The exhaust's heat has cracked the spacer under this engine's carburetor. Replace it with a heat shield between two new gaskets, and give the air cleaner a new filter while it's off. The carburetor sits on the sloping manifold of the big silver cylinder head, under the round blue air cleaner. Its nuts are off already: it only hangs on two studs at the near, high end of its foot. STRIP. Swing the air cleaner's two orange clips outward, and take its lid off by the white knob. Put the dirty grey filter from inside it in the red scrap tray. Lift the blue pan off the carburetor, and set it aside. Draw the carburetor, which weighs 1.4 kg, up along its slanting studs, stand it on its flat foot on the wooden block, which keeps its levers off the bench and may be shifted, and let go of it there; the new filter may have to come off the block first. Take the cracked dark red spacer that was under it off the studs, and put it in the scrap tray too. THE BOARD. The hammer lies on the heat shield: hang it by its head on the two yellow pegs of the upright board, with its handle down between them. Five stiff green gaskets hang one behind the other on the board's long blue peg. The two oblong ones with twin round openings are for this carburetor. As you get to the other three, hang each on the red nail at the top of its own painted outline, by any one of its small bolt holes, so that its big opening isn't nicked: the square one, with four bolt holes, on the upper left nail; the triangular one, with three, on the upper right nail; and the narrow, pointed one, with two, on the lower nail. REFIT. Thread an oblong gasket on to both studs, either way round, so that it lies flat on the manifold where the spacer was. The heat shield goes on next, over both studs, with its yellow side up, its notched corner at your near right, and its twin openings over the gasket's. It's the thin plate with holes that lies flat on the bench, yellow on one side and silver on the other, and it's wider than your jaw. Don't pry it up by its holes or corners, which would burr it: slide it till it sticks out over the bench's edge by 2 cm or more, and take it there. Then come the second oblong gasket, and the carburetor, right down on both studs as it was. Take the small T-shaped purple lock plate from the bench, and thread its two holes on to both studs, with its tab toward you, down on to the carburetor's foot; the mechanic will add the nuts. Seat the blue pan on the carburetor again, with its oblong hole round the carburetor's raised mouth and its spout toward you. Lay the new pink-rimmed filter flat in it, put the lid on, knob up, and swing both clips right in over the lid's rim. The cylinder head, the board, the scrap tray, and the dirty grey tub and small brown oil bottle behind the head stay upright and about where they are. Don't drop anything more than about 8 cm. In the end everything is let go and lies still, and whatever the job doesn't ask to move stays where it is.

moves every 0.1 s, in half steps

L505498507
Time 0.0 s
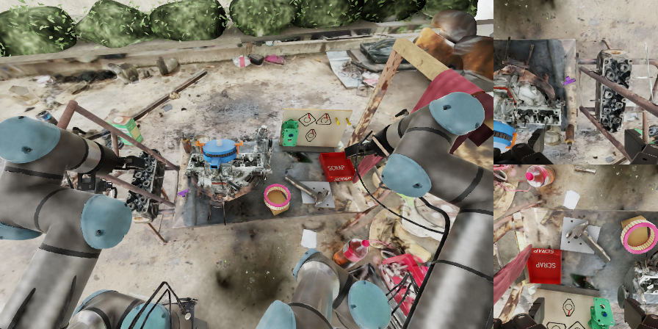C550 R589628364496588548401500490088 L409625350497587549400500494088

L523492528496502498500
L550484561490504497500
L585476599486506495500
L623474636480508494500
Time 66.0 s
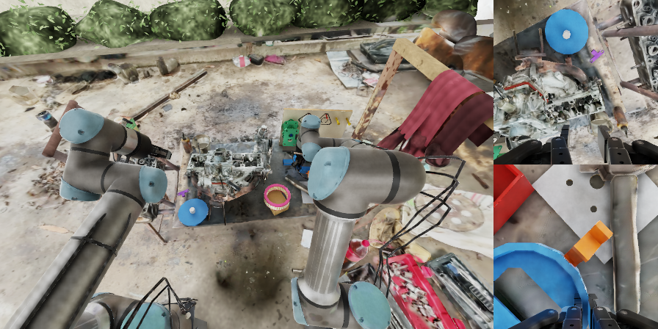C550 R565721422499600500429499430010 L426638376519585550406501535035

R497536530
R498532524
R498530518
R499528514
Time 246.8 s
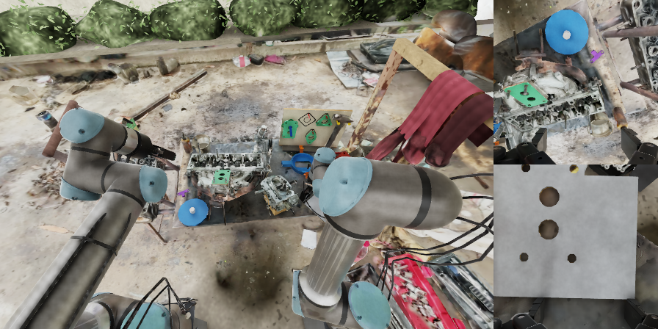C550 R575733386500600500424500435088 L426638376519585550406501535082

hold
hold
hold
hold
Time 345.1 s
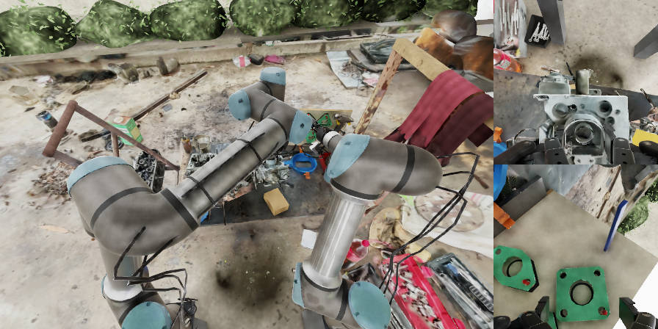C550 R579676459478532592435425511079 L520655383503599484403499475045

L472478523494508497490
L467476525494508497490
L472480521496506498490
L470480521494506497490
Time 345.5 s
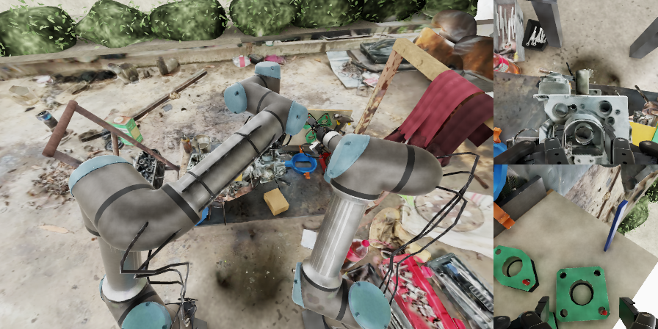C550 R579676459478532592435425511079 L517652385503598482402499478045

L468480523494508497490
L465480525494508497490
L470482521494508497490
L468482523494508497490
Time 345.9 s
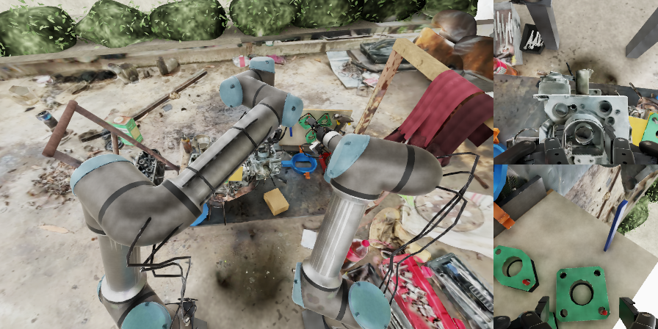C550 R579676459478532592435425511079 L513650388503598479402499482045

L466482523494508497490
L463482525494508497490
L468484521494506499490
L466486521494506499490
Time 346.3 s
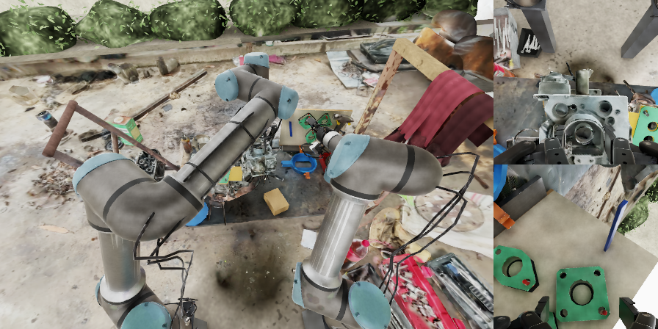C550 R579676459478532592435425511079 L509648390503597477401500485045

L466486521494508499490
L462488522494508497490
L466488521494508497490
L464490521494506497490
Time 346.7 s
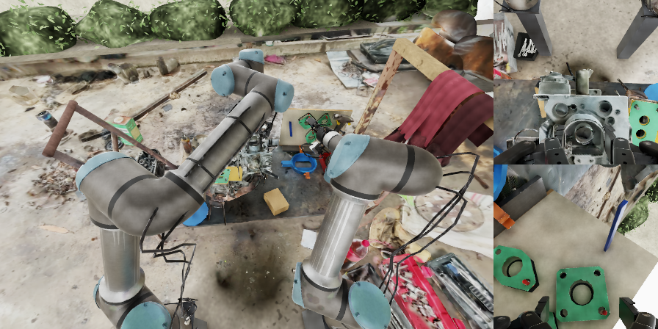C550 R579676459478532592435425511079 L505647393503597474401500488045

L464490521494506497490
L460490522494508497490
L466492519496506498490
L464492519496506498490
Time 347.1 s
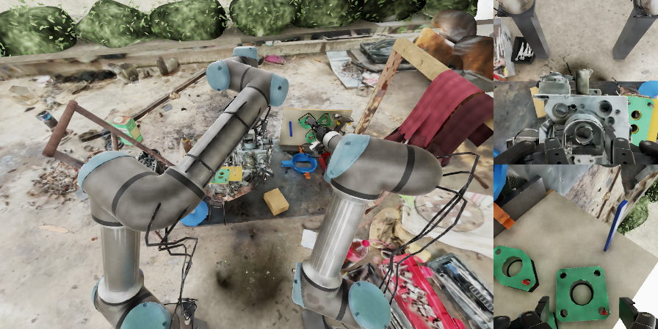C550 R579676459478532592435425511079 L501646395503596472400501491045

L462494518494506497490
L458494518494508497490
L462494516494506499490
L460496516494508499490
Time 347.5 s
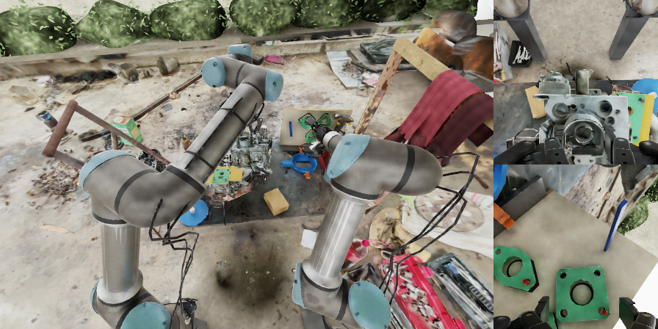C550 R579676459478532592435425511079 L496646397503595470400501494045

L460498516494506499490
L456498516494508497490
L460500514496506498490
L458500514496506498490
